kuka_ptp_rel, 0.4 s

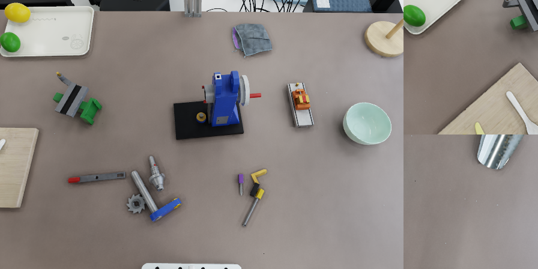R joints 89 -104 102 -86 136 -8, 396 -803 202, 2 4 -100, 19 -98 -3, 88. L joints -83 -85 -105 -103 -141 19, 492 684 266, 13 -15 -98, -67 -74 2, 87. Camera 211 -16 774, 34 -2 -94, 0 -100 1

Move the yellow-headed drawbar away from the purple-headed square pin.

L: PTP_REL {A1 7.69, A2 1.78, A3 -5.08, A4 -14.43, A5 -3.11, A6 -0.15}
